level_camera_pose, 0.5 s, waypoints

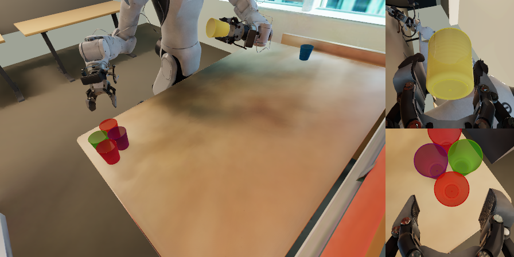R -405 468 672, 10 70 -70, -99 1 -14, 90. L 93 284 937, -85 -30 -44, 23 -95 20, 64. Camera 616, -6 67 74, 100 8 0
R399617418510570430401501486090 L523571484415470456523405520064

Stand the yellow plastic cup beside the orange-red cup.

L527568482422458453532409527054
